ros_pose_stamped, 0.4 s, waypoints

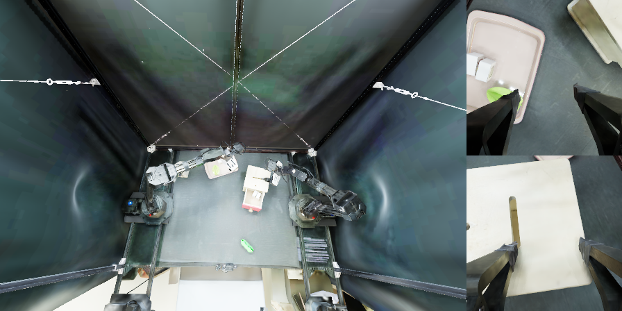R 203 -206 121, 22 66 -72, 95 -31 1, 60. L 241 14 171, 14 -24 -96, -77 -64 5, 55. Camera -218 15 1241, 44 -2 -90, 2 -100 3
right_pose: {position: {x: 0.2026, y: -0.2063, z: 0.1211}, orientation: {x: -0.751, y: -0.544, z: -0.306, w: 0.216}}
right_gripper: {position: 0.0598}
left_pose: {position: {x: 0.2412, y: 0.0141, z: 0.1709}, orientation: {x: 0.897, y: -0.418, z: 0.114, w: 0.083}}
left_gripper: {position: 0.0546}

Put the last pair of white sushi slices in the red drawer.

right_pose: {position: {x: 0.1952, y: -0.2104, z: 0.1084}, orientation: {x: -0.751, y: -0.557, z: -0.287, w: 0.211}}
left_pose: {position: {x: 0.3288, y: 0.0786, z: 0.1183}, orientation: {x: 0.813, y: -0.576, z: 0.068, w: 0.052}}
left_gripper: {position: 0.0553}
